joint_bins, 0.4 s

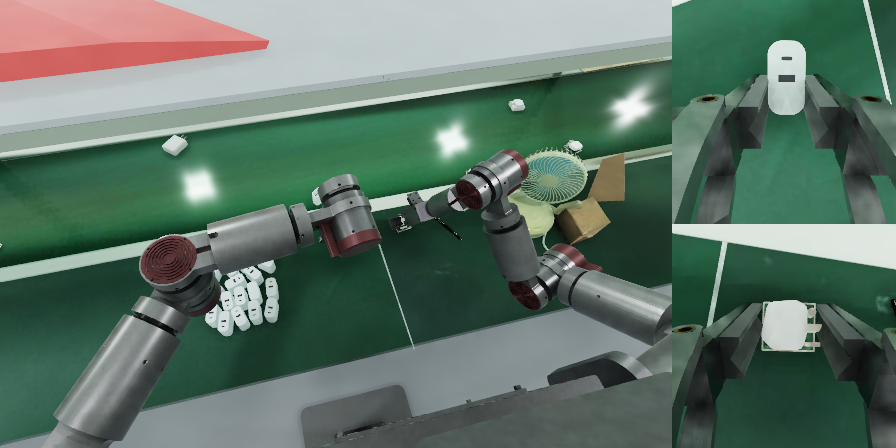R joints 142 -93 -94 -86 0 111 14, 476 -186 36, 43 6 -90, 15 -99 0, 39. L joints -2 107 -2 -49 -78 81 -65, 426 -6 73, 25 -8 -97, -32 -95 0, 23. Camera 28 101 833, 51 -12 -85, -22 -97 0

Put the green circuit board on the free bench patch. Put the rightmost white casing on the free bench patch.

118 129 126 124 129 122 130 84 138 136 137 141 130 115 136 31
